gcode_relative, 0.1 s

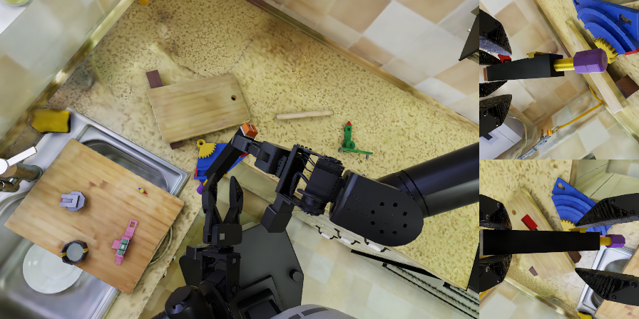R 485 -62 223, 61 22 -76, 36 78 52, 32. L 416 7 182, 93 -37 -4, 32 75 58, 55. Camera 363 79 799, 13 -20 -97, -36 -92 14

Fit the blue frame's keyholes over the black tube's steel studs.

T1 G91 G1 X0.4 Y0.9 Z-0.6 A0.3 B-0.4 C0.1 S0.0
T2 G91 G1 X0.4 Y0.4 Z-0.8 A0.0 B0.0 C0.0 S55.8
